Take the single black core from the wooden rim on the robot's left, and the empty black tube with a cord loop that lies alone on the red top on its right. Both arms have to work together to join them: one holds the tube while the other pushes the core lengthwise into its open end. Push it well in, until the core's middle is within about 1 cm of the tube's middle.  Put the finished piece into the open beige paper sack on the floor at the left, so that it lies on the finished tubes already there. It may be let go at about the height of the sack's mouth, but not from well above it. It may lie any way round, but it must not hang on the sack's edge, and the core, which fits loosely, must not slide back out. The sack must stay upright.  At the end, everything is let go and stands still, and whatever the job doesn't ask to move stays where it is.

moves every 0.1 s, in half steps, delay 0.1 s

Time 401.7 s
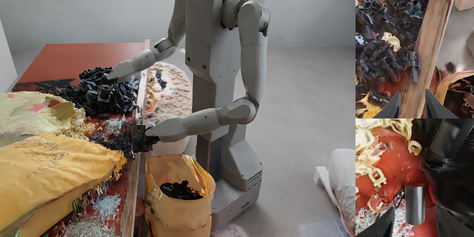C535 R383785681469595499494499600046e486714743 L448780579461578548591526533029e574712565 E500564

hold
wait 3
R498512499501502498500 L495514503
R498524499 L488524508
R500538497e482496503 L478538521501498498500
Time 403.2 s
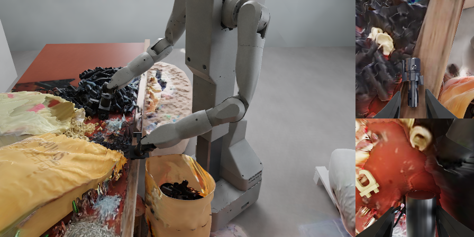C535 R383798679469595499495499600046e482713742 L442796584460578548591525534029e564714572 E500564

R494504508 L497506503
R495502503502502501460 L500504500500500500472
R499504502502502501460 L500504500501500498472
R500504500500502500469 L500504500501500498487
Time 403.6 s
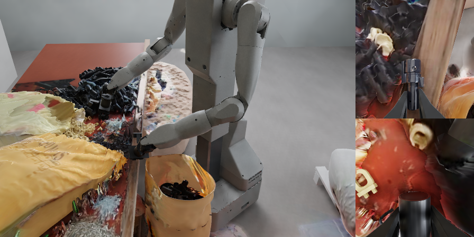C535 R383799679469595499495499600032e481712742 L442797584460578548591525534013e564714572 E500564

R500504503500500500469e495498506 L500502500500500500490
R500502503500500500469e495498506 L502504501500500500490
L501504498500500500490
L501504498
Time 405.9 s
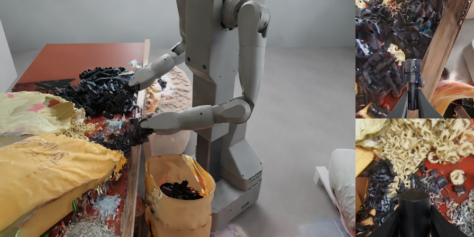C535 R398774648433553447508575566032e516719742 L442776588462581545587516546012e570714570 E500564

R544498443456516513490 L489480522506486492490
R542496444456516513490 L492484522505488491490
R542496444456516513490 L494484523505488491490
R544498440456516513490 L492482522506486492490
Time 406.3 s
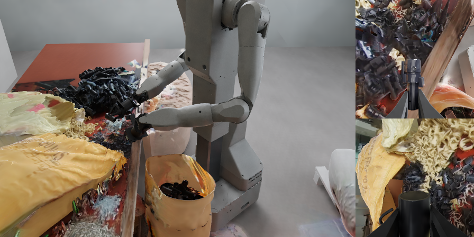C535 R403771639423529443504591541032e528722732 L440773591462581544584510553012e569715572 E500564

R543498439456516513490 L492480522506486492490
R539494437456516513490 L492482522505488491490
R535490436454516514490 L491482524505488491490
R535490436454516514490 L491482521505488491490
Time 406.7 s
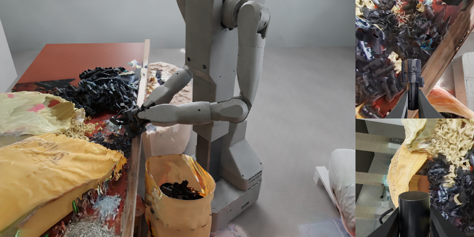C535 R412770629415503447496599512032e537724717 L439769594463583542579504562012e567716574 E500564

R532494443463514511490 L490482518505488494490
R528496450470510509490e488506451 L493486518504490495490
R517496467479508506490e477508484 L495492512503494497490
R505498481488504505490 L498496509503496497490
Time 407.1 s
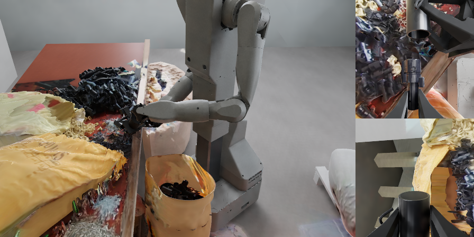C535 R420767616411480459486597482032e540725701 L438766597464584542573498568012e566716576 E500564

R492500504495504503490 L499498504
R496502502e491504505
hold
hold
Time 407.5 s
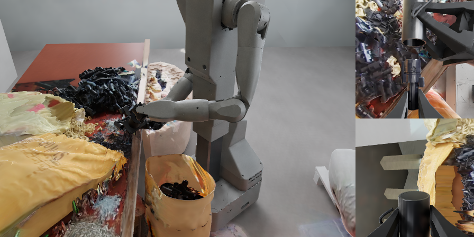C535 R419767616411477462484596479032e537725700 L437765598464584541572497569012e565716577 E500564

hold
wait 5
R506498492
R511496486
R515494482e494504513
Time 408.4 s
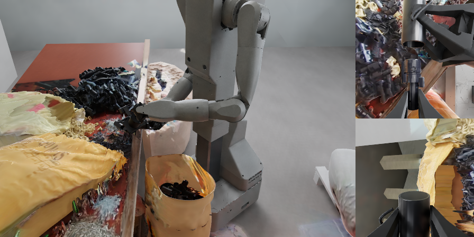C535 R419766615411477461484596479032e537725701 L437765598464584542572497569012e565717577 E500564

R515494482e489504519
R515496482
R506498492
R506500492 L496504505
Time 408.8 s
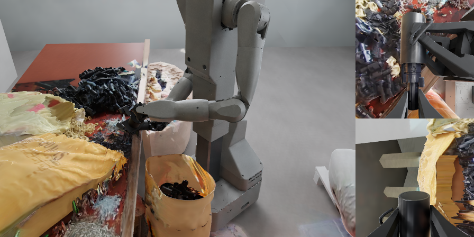C535 R423765611411477461484597479032e536725703 L437765598464584542572497569012e565717577 E500564

R508500491e487504513 L492504506
R504500495e479506519 L486504514
L482504519
R491502511 L482502516
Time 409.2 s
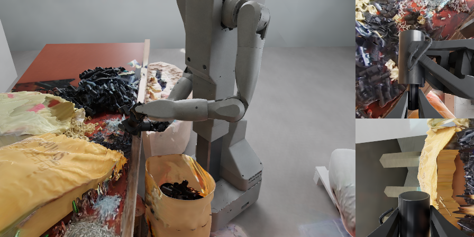C535 R426765608411477460485596478032e534726704 L436765600464583542572496569012e564717578 E500564

R495504506 L483502514
Re490504510 L488504505e490506515
Re490504510 L494504501e495506512
hold
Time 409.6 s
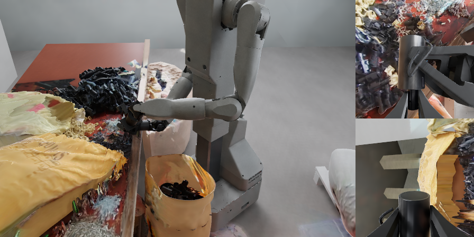C535 R424765610411477462484596479032e533726705 L433765603464583542572496569012e562717580 E500564

L500506500
L501506498
L501504498
L501504498
L501504498
L500504497
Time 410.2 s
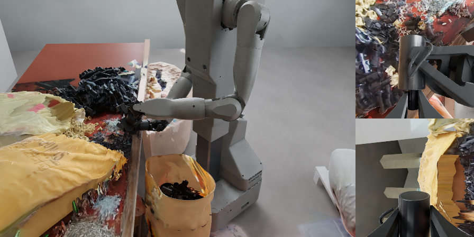C535 R424765610411477461484596479032e532726705 L433765603464583542572496569012e561717581 E500564

L500504497
hold
L501504498500500500514
L501504498500500500511
L508504491500500500509
L516506484
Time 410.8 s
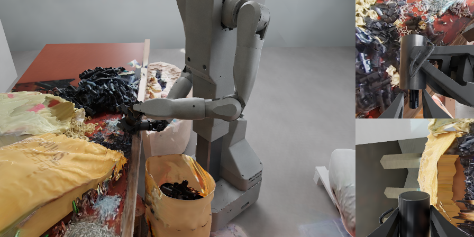C535 R424765610411477461484596479032e532726706 L433765602464583542572497569021e562717581 E500564

L523510475
L528512469
L521510478500500500486
L513506487500500500486
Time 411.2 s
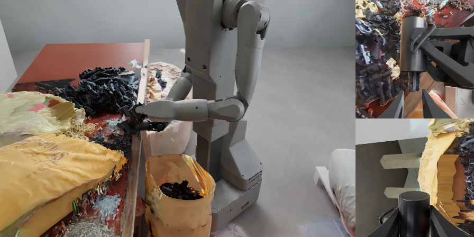C535 R424765610411477461484596479032e532726706 L437766598464584541572497569017e565717579 E500564

L500502503500500500495
L492500509
L483500517
L478500523
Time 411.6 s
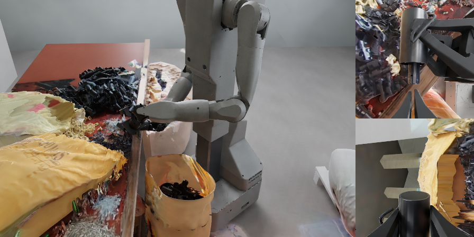C535 R424765610411477461484596479032e532726706 L438767597464584541572497569003e566717579 E500564

L477500525
L478498523e480506525
L484500516e484506523
L487500515
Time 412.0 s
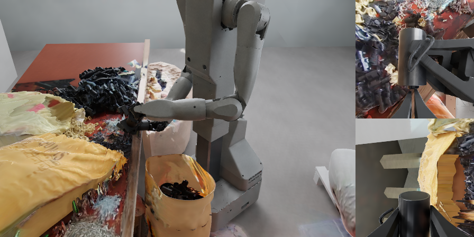C535 R424765610411477461484596479032e532726706 L434766602464583542572497569003e562718582 E500564

L495504509
L499504504
L499502504
hold
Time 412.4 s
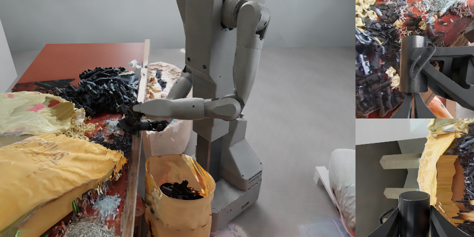C535 R424765610411477462484597479032e532726706 L433766603464583542572497569003e561718583 E500564

hold
hold
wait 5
R501502498495500496490 L516498484
R503502497491500492490 L530494470
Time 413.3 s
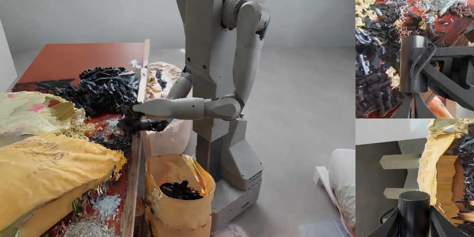C535 R424765610411477462484596479032e533726705 L432766603464583541572497569003e562718583 E500564

R505504497481500482490 L559486435
R509504492475500474490 L581484399500496500500
R531506479492492475490e513500521 L588476375501486506500
R551516470512484479490e506500546 L582472373501478508500
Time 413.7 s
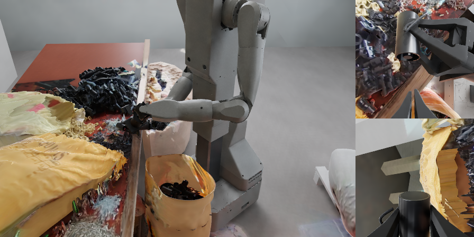C535 R424764608409481463493595468032e534726704 L440761595463582543572496569003e569718578 E500564

R564522467527474486490 L577472385504478511500
R561526473534472487490 L572470391505478509500
R562522469537472487490 L571468392505476509500
R566518464536472488490 L569466388504474511500
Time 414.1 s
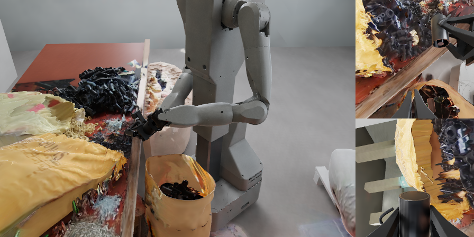C535 R439769598417504444513598488032e534725715 L455752568448577539558498581003e589717572 E500564

R567516460536470488490 L567466387504476511500
R564518460536470488490 L568470393504478511500
R557514462535470490490e474502515 L558472408504480511500
R556512458535470490490e475504502 L549476421504482508500
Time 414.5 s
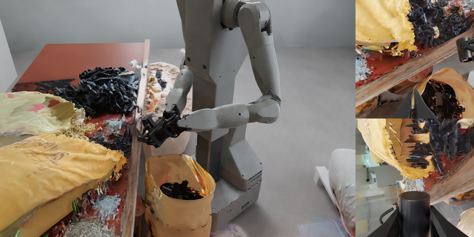C535 R455774590433530432522596520032e529724723 L467743545435570531543500590003e601715571 E500564

R564512454534470487490 L534488450502488504500
R572510448533468486490 L521494468500494503500
R561510452533470488490 L510498488
R558512452533470488490 L505500494
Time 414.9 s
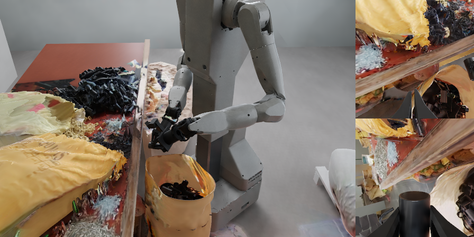C535 R470778581454554430523584549032e523725721 L473740536431567527536499593003e606714572 E500564

R556510451533470488490e474512447 L504502495
R563510449534470487490e481510435 L504500495
R570512444533472486490 L504500495
R574512439531470484490 L503502497
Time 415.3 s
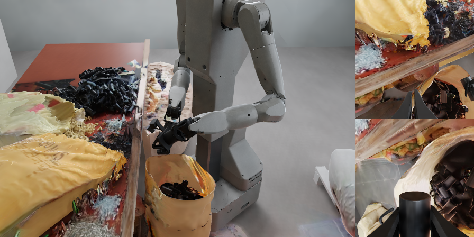C535 R483782573474576440516565574032e517726712 L473740536431567527536499593003e606714572 E500564

R559522448527474486490
R547532453523478491490
R538554467519484493490
R534566474516488493490e509500442
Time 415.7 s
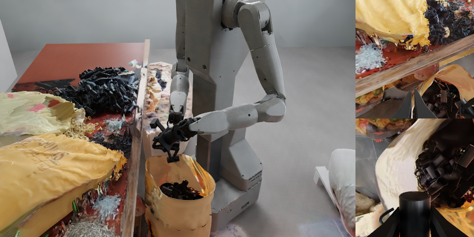C535 R494788564490588453505548588032e513727697 L473740535431567527536499593003e606714572 E500564

R521582484509492495490
R518596491505496494490
R507606498
R504610501
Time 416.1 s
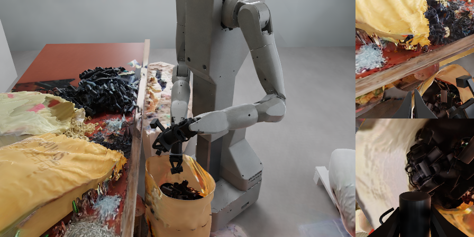C535 R498804561495590457502543590032e514726688 L473740535431567527536499593003e606714571 E500564

R503608500
R505602494
R506586492
R508574494
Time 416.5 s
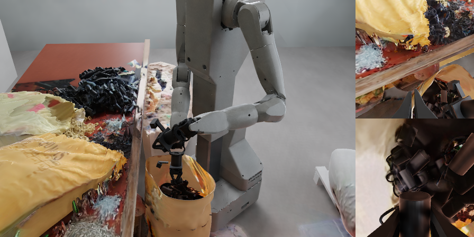C535 R498827563495591458502542591032e514725680 L473740535431567527536499593003e606714571 E500564

R507550495
R506530492
R506510489
R505502491
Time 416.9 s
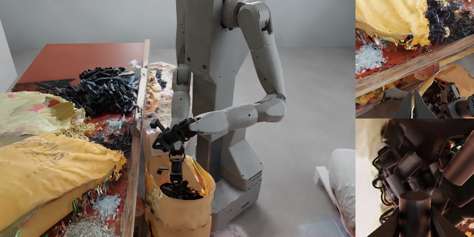C535 R498836563496591459502541591032e514723673 L473740535431567527536499593003e606714571 E500564

R507500495
R505500497
R505500497
R507502498
R505502497
R504502498
hold
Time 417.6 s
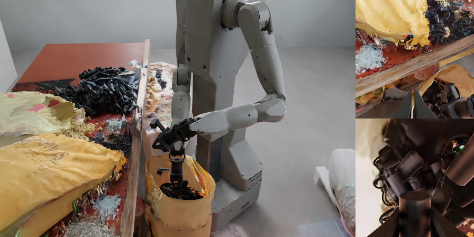C535 R499836563496591459502541591032e514723672 L473740535431567527536499593003e606714571 E500564

hold
R500502500500500500520
R500504500500500500520
R499504502500500500518
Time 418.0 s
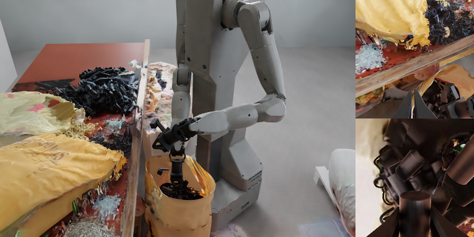C535 R499836562496591459503541591040e514723672 L473740535431567527536499593003e606714571 E500564

hold
hold
hold
hold
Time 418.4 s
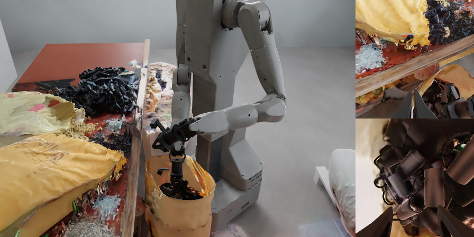C535 R499836562496591459503541591050e514723673 L473740535431567527536499593003e606714571 E500564

R499482502
R500462503
R497422503
R494400513
R496388520
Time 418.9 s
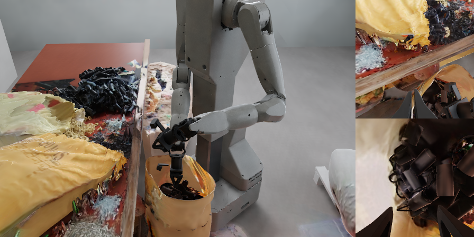C535 R499823560496591458502542591050e514724678 L473740535431567527536499593003e606714571 E500564

R496386517
R494392513
R494398511
R494430508
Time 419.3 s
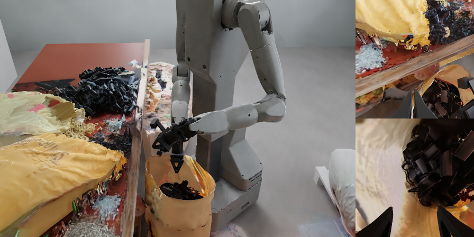C535 R500800563496591458502542591050e514726690 L473740535431567527536499593003e606714571 E500564

R492456506
R495488509
R495502509
R495506506
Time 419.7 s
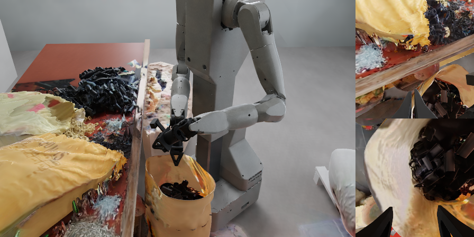C535 R499790563496590457502543590050e514727693 L473740535431567527536499593003e606714571 E500564

R493506505
R493506505
R495504503
R497504503
hold
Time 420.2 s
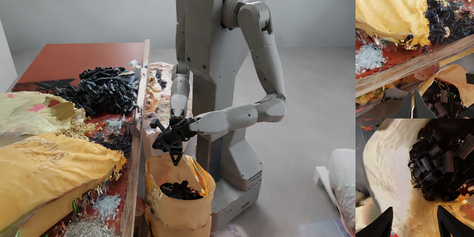C535 R498791563496590457502543590050e514727693 L473740535431567527536499593003e606714571 E500564

hold
hold
hold
hold
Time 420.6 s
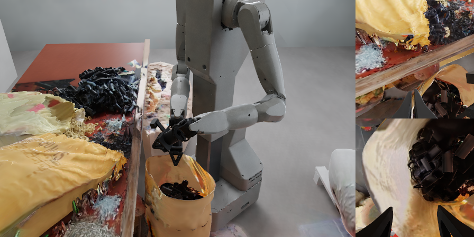C535 R498791563496590457502543590050e514727693 L473740535431567527536499593003e606714571 E500564

hold
hold
hold
hold
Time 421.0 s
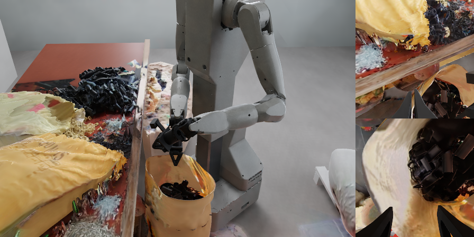C535 R498791563496590457502543590050e514727693 L473740535431567527536499593003e606714571 E500564

hold
hold
hold
hold
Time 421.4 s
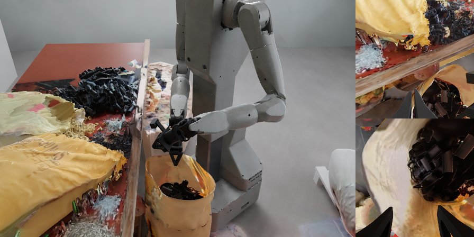C535 R498791563496590457502543590050e514727693 L473740535431567527536499593003e606714571 E500564

done
